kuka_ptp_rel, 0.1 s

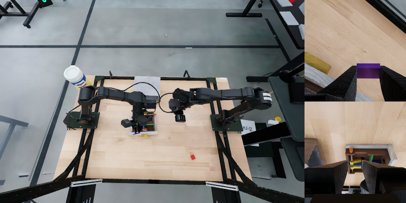R joints -8 84 61 -37 -4 -11, 40 -105 144, -2 49 -87, -100 -5 -1, 24. L joints 7 114 83 -69 50 64, -94 109 123, -78 2 -62, -37 80 48, 20. Camera -243 14 920, 40 1 -92, 2 -100 0

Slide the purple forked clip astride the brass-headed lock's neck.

R: GRIP(23.7)
L: PTP_REL {A1 0.59, A2 0.51, A3 0.33, A4 0.20, A5 0.75, A6 4.33}
L: GRIP(0.0)
